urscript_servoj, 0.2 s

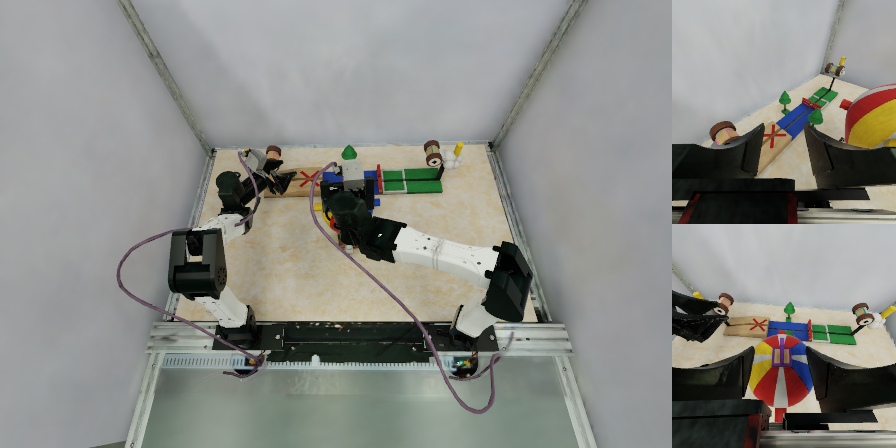R joints 62 91 75 -1 56 12, 333 16 296, 98 9 -18, 9 -100 1, 80. L joints 1 96 49 54 47 -5, 456 195 235, 70 -71 8, -71 -70 0, 61. Camera -156 12 972, 49 4 -87, 1 -100 -4
servoj([1.0783, 1.5798, 1.3070, -0.0107, 0.9732, 0.2136]) # right
rq_move(29) # right
servoj([0.0203, 1.6840, 0.8616, 0.9388, 0.8180, -0.0858]) # left
rq_move(81) # left

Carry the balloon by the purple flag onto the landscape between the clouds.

servoj([1.0749, 1.5719, 1.3016, -0.0106, 0.9723, 0.2114]) # right
rq_move(143) # right
rq_move(80) # left
